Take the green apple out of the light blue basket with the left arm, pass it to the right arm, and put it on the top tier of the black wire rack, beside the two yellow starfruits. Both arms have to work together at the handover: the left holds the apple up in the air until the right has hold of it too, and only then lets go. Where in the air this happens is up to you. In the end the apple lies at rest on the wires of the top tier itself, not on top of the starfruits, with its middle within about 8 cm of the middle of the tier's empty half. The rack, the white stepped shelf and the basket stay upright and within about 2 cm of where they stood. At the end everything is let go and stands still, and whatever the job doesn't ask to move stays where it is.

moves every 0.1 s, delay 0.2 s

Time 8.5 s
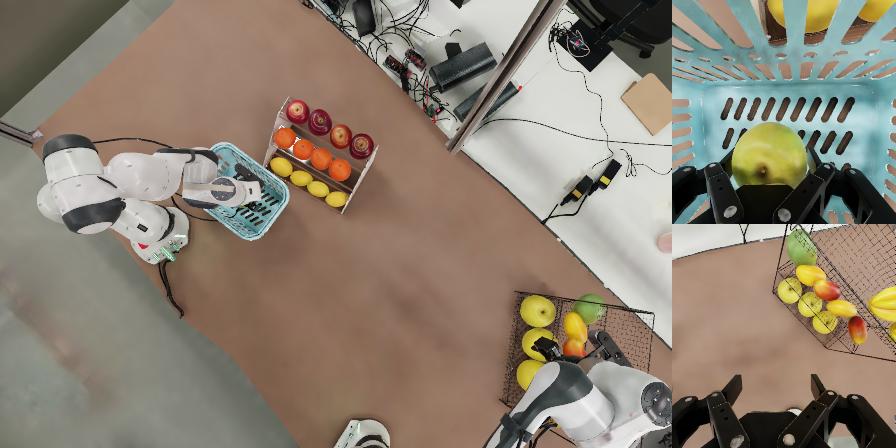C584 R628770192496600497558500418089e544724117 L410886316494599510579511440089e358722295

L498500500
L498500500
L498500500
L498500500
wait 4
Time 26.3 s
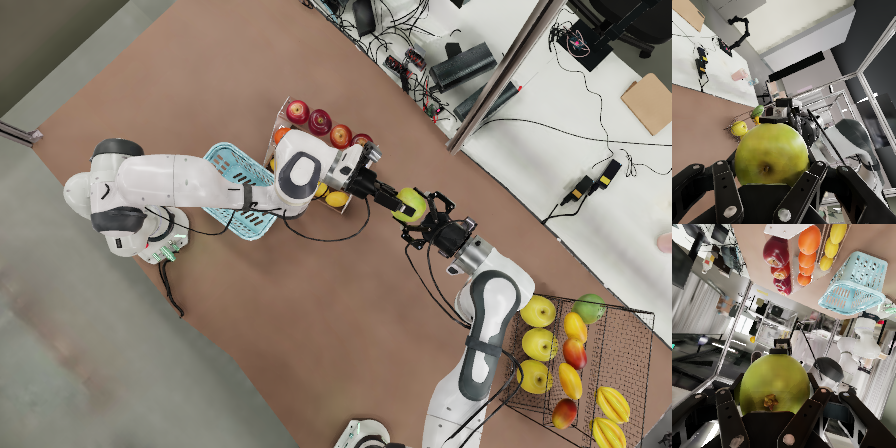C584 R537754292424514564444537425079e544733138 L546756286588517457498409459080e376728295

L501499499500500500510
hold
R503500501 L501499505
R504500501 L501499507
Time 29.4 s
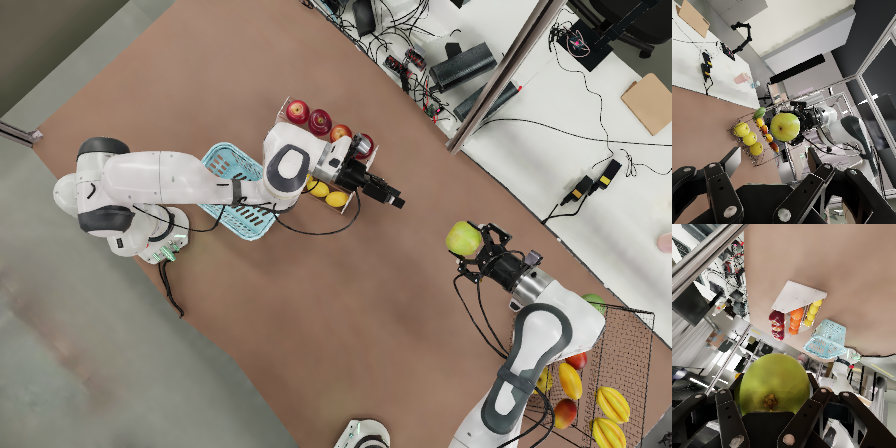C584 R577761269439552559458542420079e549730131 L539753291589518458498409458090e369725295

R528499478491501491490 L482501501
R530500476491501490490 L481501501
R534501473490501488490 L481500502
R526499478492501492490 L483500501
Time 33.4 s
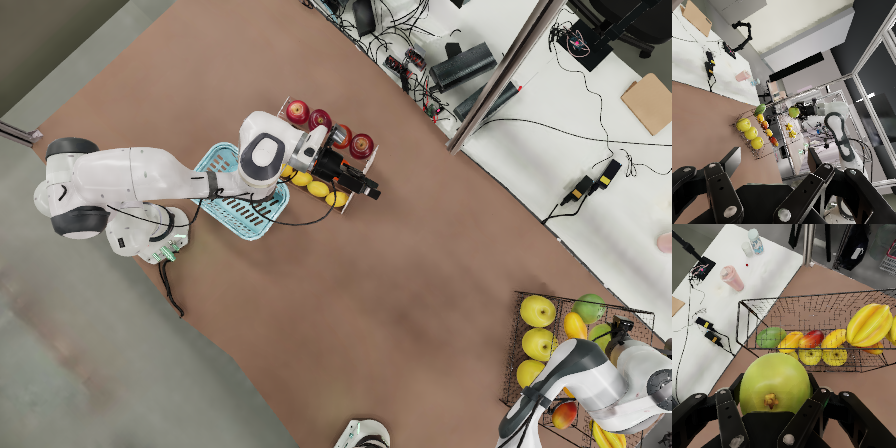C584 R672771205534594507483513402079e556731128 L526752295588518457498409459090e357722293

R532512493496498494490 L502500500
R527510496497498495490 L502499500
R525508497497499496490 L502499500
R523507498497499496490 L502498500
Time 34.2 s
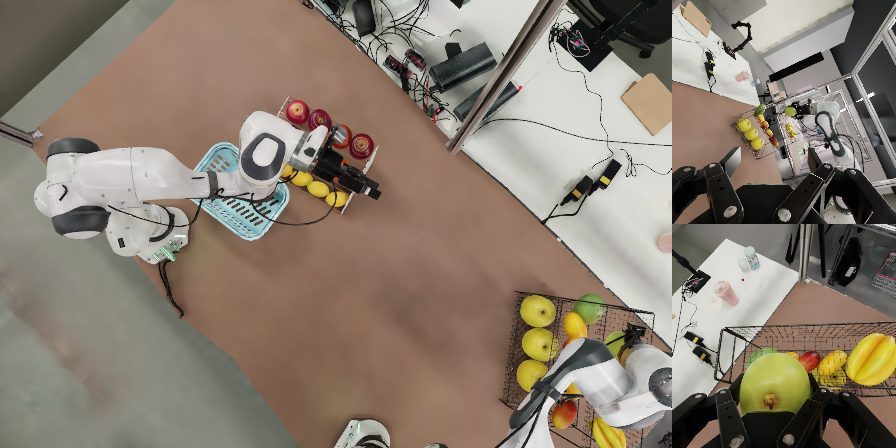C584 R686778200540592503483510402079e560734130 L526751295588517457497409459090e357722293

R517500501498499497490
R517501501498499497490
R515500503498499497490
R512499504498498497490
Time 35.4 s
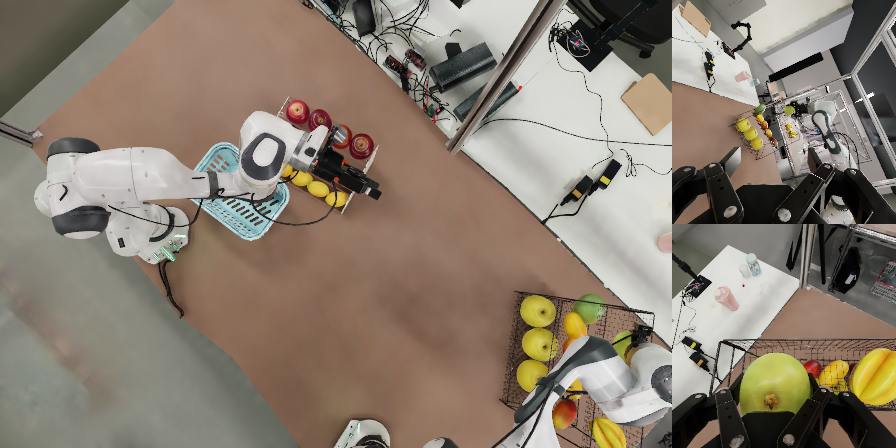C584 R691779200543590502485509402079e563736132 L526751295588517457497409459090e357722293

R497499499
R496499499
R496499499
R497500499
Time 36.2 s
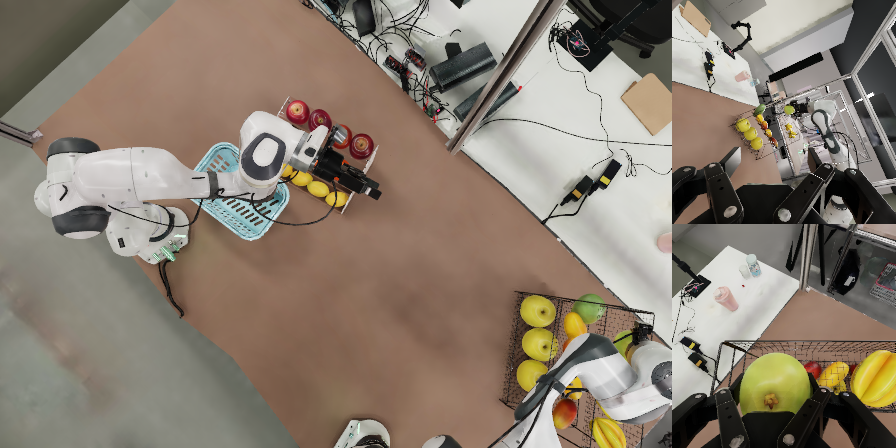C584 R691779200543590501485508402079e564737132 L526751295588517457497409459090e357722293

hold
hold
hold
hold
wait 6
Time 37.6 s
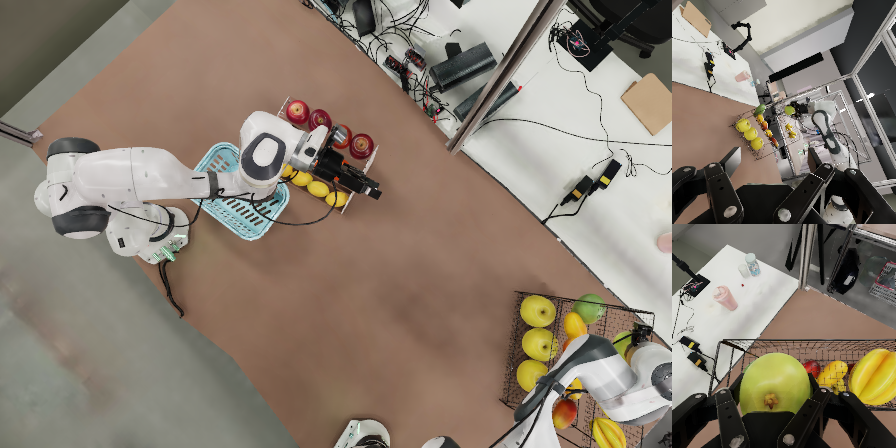C584 R691779199542591501485508402079e563737132 L526751295588517457498409459090e357722293

R504505501
R506507501
R508509501
R509509501
R511510502
R513510502
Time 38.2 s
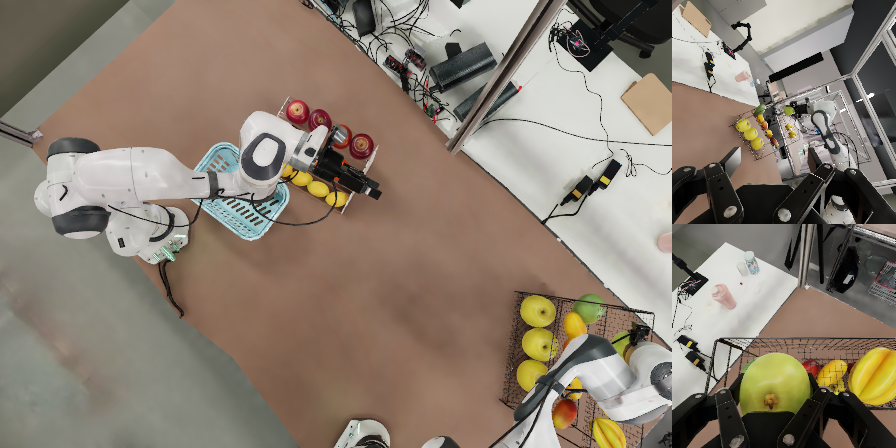C584 R690781199542591500484508402079e563737132 L526751295588517457498409459090e357722293

R513508502
R513508502
R513509502
R513511502
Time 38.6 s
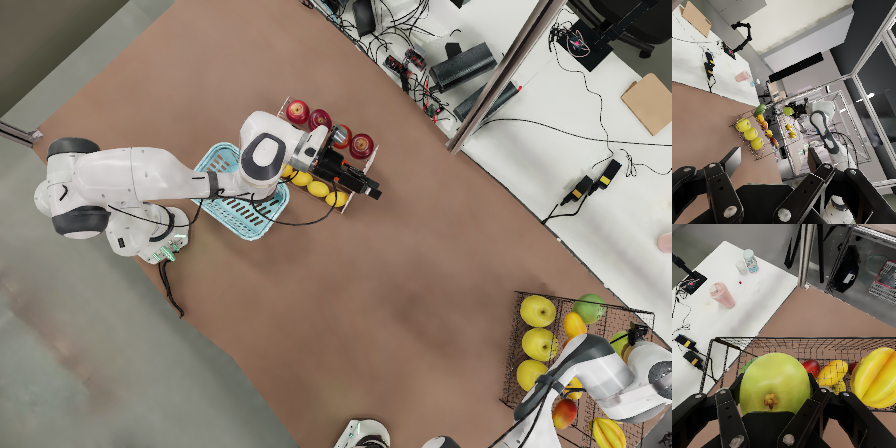C584 R691783199541591500484507402079e563737132 L526751295588517457498409459090e357722293

R513512502
R513512502
R513512502
R513512502
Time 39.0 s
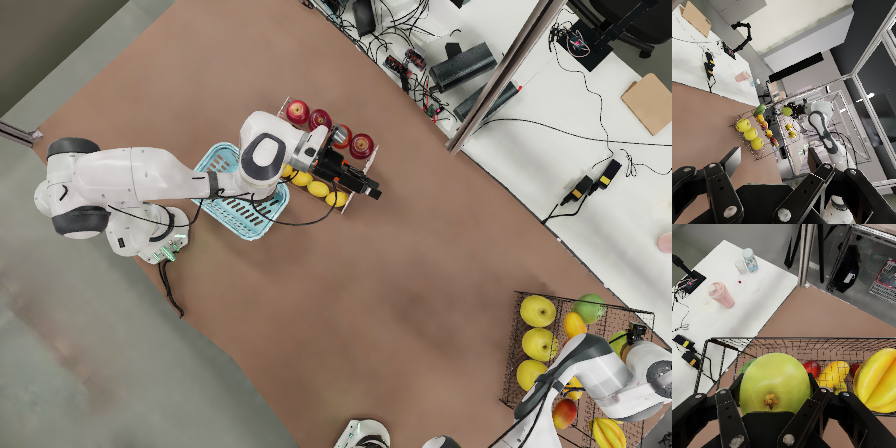C584 R692785199541591500484507401079e564737132 L526751295588517457498409459090e357722293

R513509502
R512509503
R512509503
R512511503
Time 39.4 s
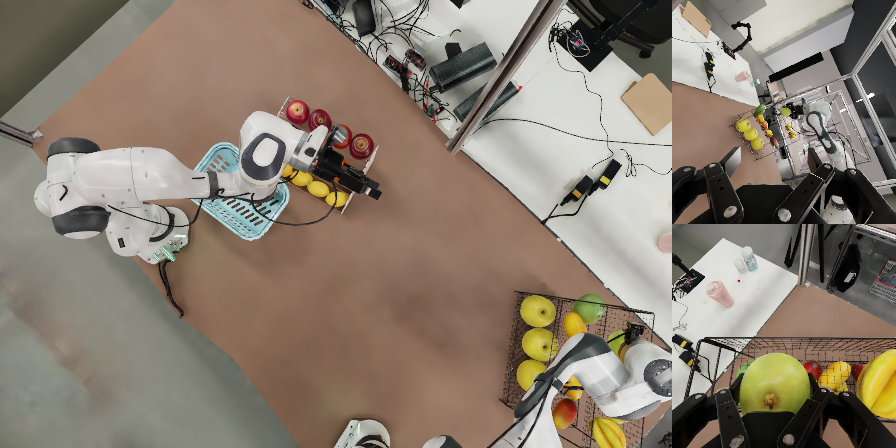C584 R692788199542591500485507401079e564737132 L526751295588517457498409459090e357722293

R511512502
R511513502
R511512502
R511512502
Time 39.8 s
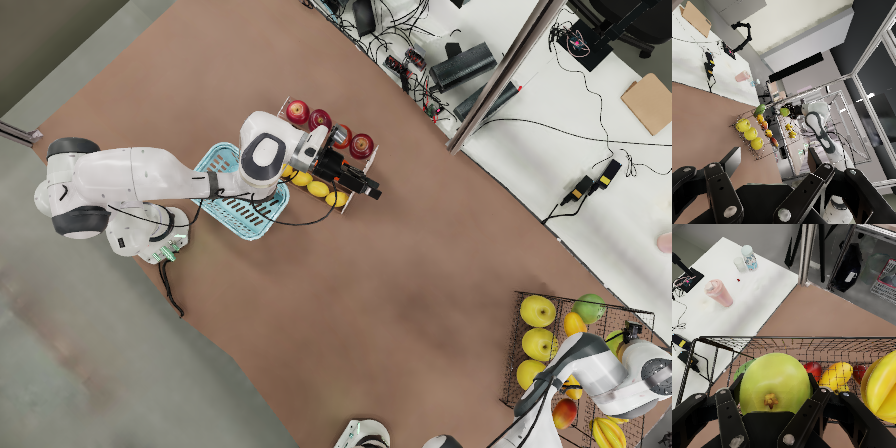C584 R693791199541591500485507401079e564737132 L526751295588517457498409459090e357722293

R511509502
R511509502
R511510502
R512511502
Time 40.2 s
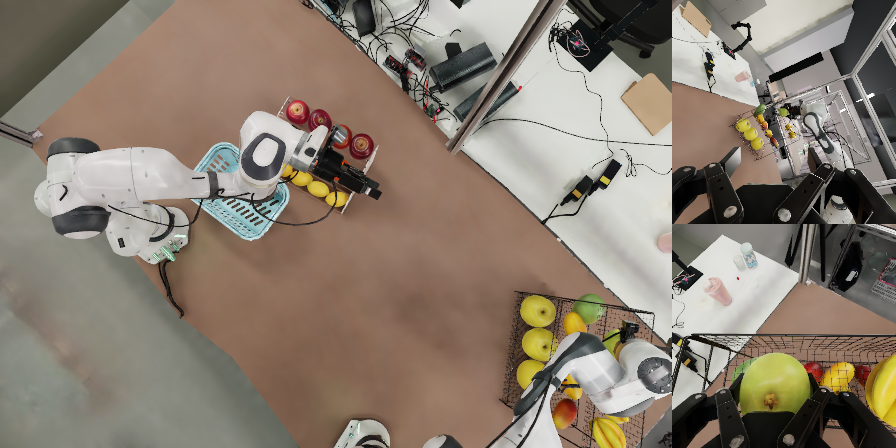C584 R693793199541591500485507401079e564737132 L526751295588517457498409459090e357722293

R511509502
R511509502
R511509502
R511510502
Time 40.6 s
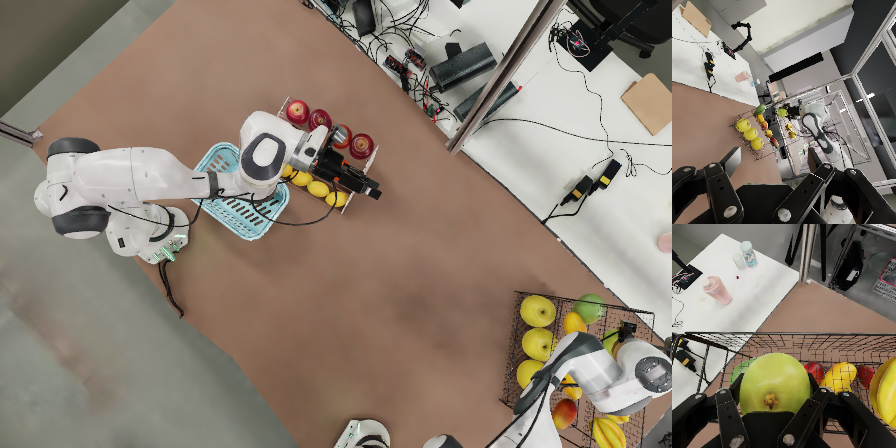C584 R693796199541591501486507401079e564737132 L526751295588517457498409459090e357722293

R511511502
R511510502
R510510502
R510510502
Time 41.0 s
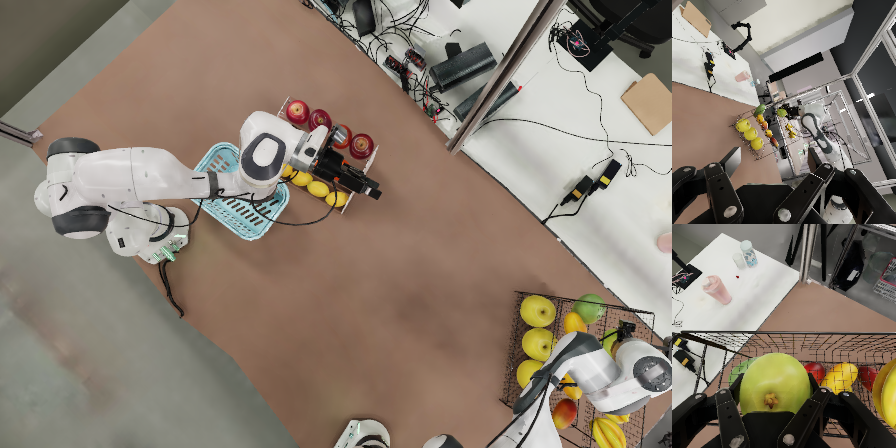C584 R693796199542591501486507401079e564738132 L526751295588517457498409459090e357722293

R510510501
R510510501
R510510501
R509509501
R507509502
R500500500500500500490
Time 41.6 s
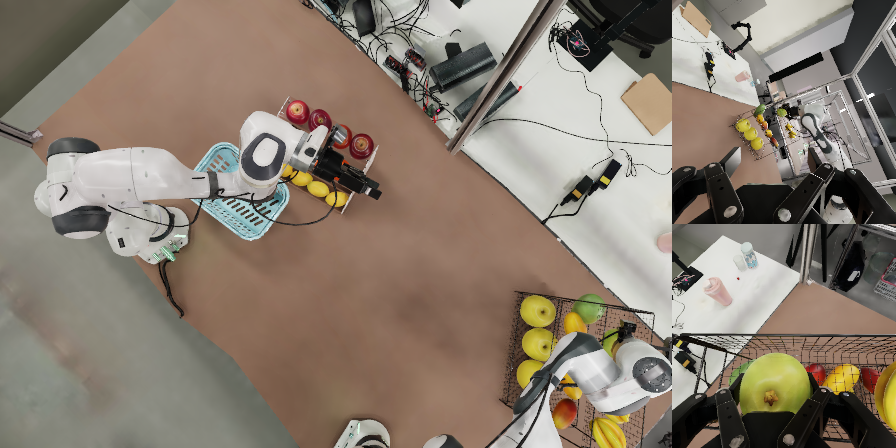C584 R694796199543590501485508401079e564738132 L526751295588517457498409459090e357722293

hold
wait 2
R500500500500500500514
R500500500500500500510
R500500500500500500510
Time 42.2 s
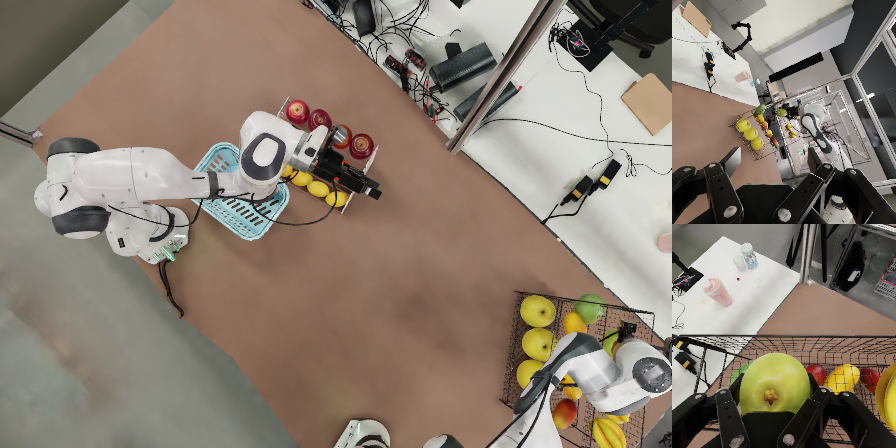C584 R694796199543590501485508401079e564738132 L526751295588517457498409459090e357722293

R500499500500500500506
R501497501
R501496501
R501496501
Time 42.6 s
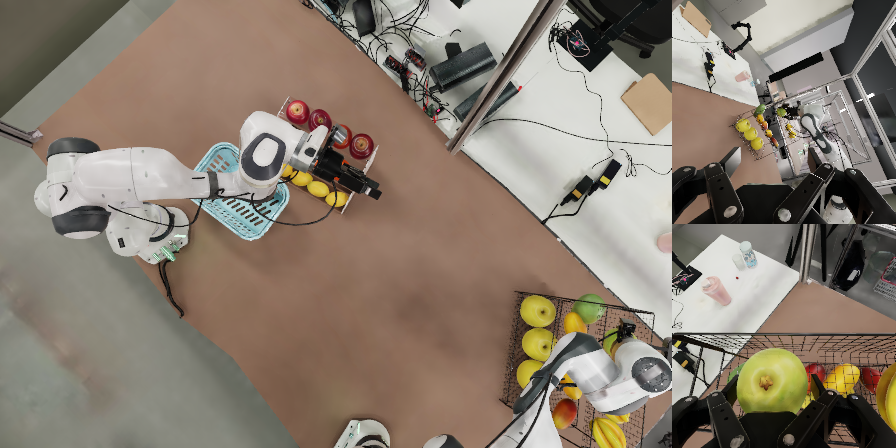C584 R694797198542591501485508401089e564738132 L526751295588517457498409459090e357722293

R501496501
R500496501
R500497500
hold
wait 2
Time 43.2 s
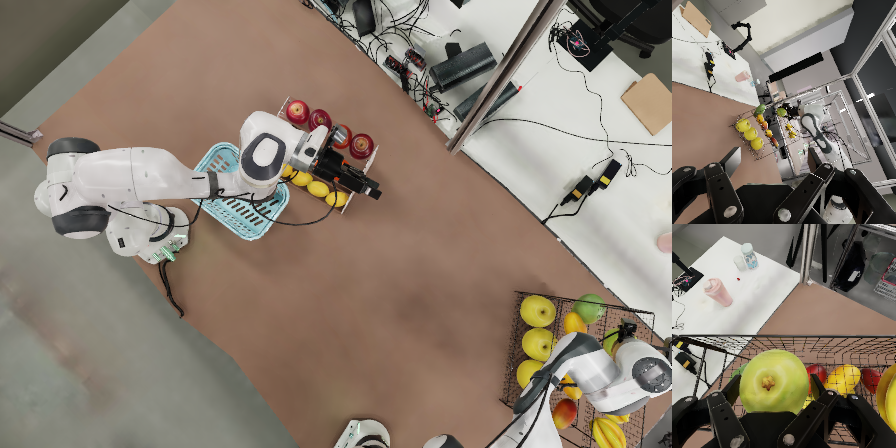C584 R695796199543590502485509401089e564738132 L526751295588517457498409459090e357722293

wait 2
R494488499
R488477499
R475459497
R463446495
R451440492
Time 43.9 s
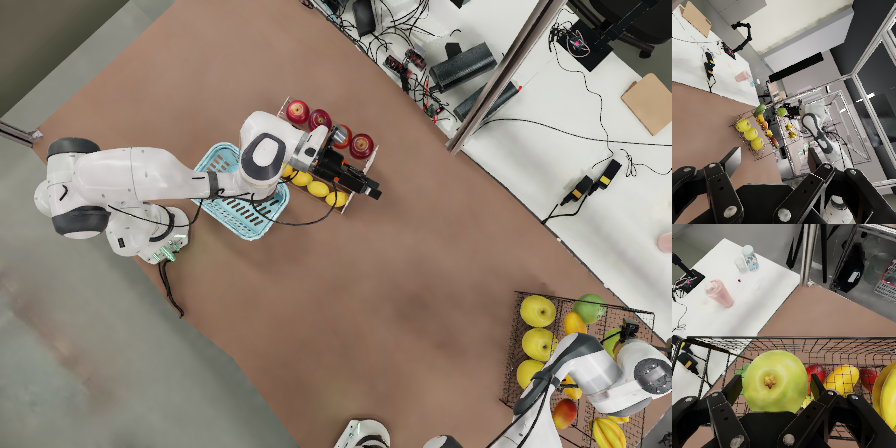C584 R693792199543590502485509401089e562736131 L526751295588517457498409459090e357722293

R444440489
R456461490
R470484492
R484502494
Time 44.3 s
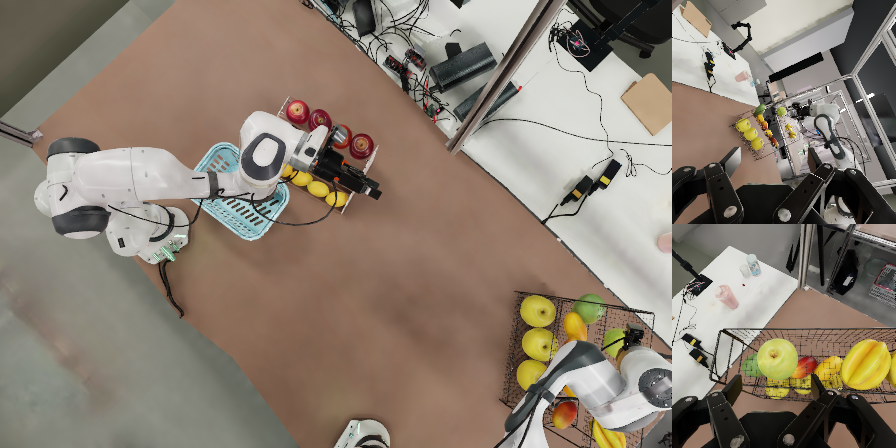C584 R680771197544590502486509401089e556731126 L526751295588517457498409459090e357722293

R493512496
R496512498
R497509499
R497504500
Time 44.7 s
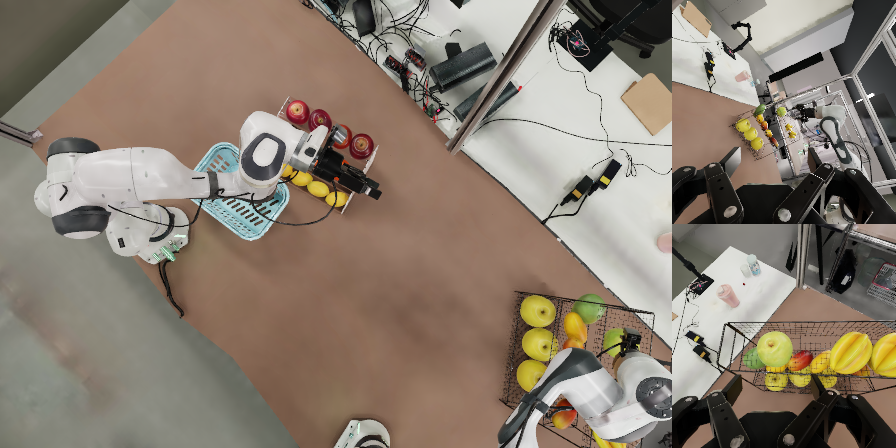C584 R678771196543590501485508401089e553729124 L526751295588517457498409459090e357722293

R498501501
R499499501
R500498501
R500498500
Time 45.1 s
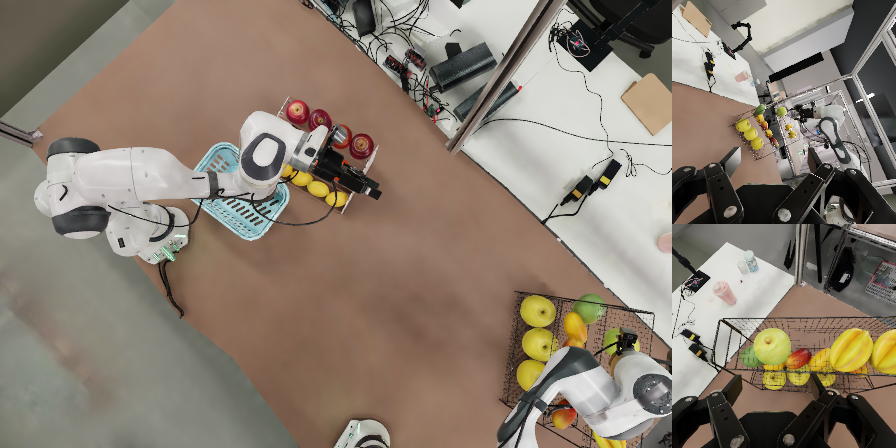C584 R677773196542591501485508401089e553729124 L526751295588517457498409459090e357722293

hold
hold
hold
hold
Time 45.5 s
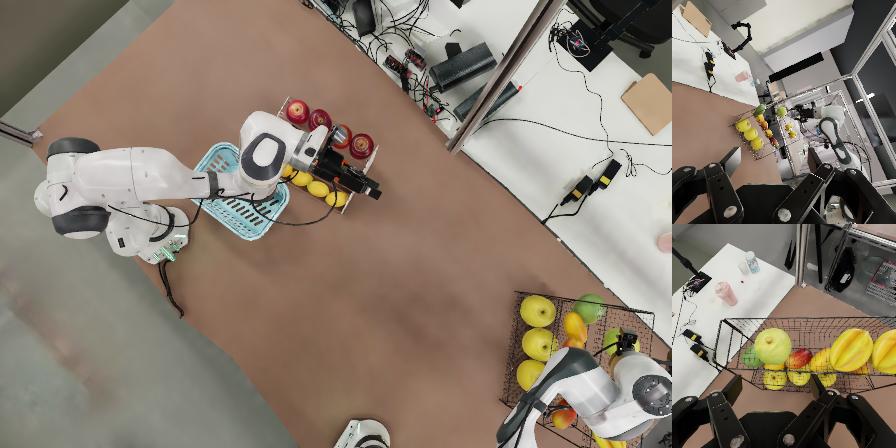C584 R677772196542591501485508401089e552729124 L526751295588517457498409459090e357722293

hold
hold
hold
hold
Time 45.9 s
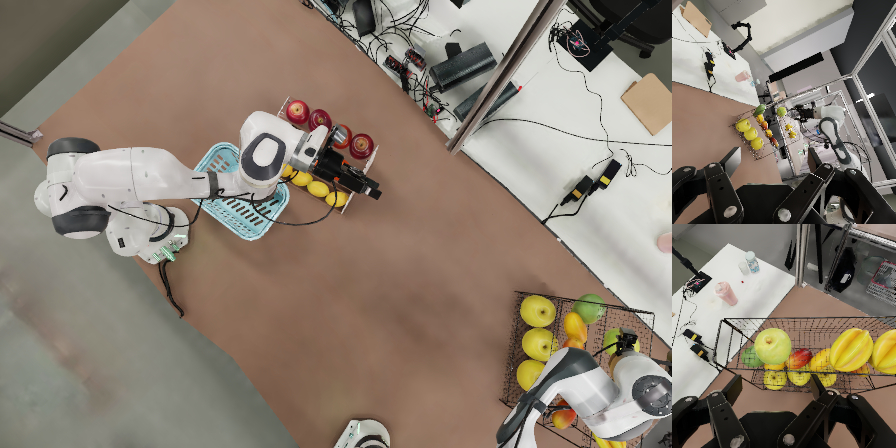C584 R677773196542591501485508401089e552728123 L526751295588517457498409459090e357722293

hold
hold
hold
hold
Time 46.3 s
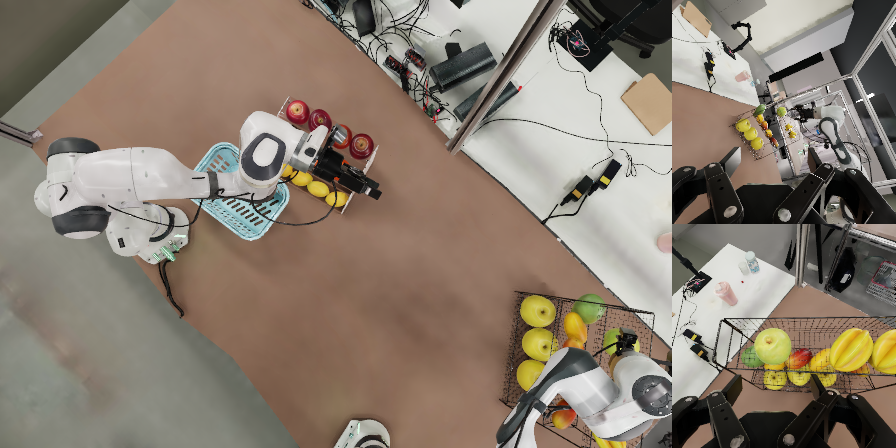C584 R677773196542591501485508401089e552728123 L526751295588517457498409459090e357722293

hold
hold
hold
hold
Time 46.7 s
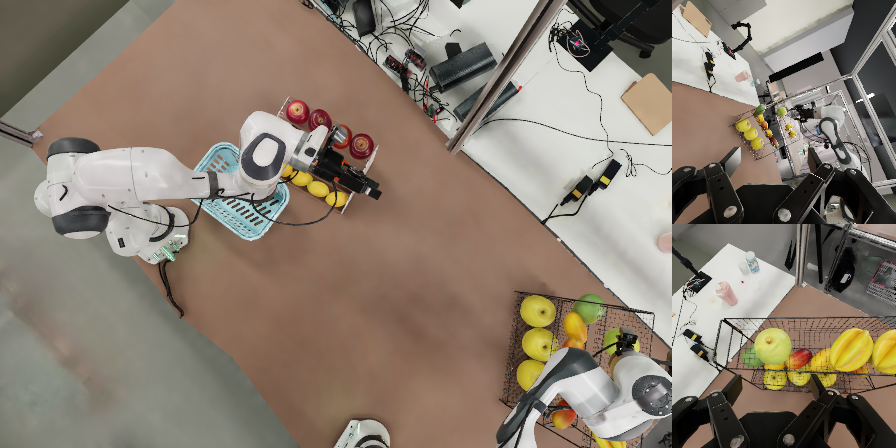C584 R677773196542591501485508401089e552728123 L526751295588517457498409459090e357722293

done
